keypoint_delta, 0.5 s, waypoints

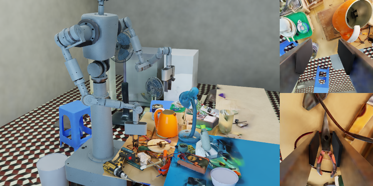R -30 1004 1660, -1 100 0, 99 1 -10, 24. L 218 675 1937, 0 100 1, -53 1 -85, 48. Camera 1017, 0 34 94, 100 0 0

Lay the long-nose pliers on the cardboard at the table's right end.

R494497496524499501475499501 L496501496504499503499500495
